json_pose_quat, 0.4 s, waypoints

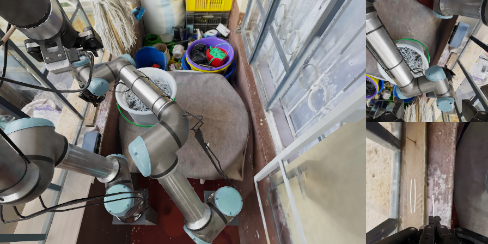R 477 433 234, -1 17 -99, 4 -99 -17, 3. L 276 237 718, 47 16 -87, -34 94 0, 87. Camera -135 -47 1064, 52 1 -86, 1 -100 -1
{"right": {"position": [0.477, 0.433, 0.234], "rotation": [0.084, -0.996, -0.023, 0.003], "gripper": 0.003}, "left": {"position": [0.276, 0.237, 0.718], "rotation": [0.253, -0.166, 0.952, 0.041], "gripper": 0.087}}

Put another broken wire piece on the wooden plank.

{"right": {"position": [0.501, 0.472, 0.194], "rotation": [0.087, -0.996, -0.026, 0.003], "gripper": 0.000}}
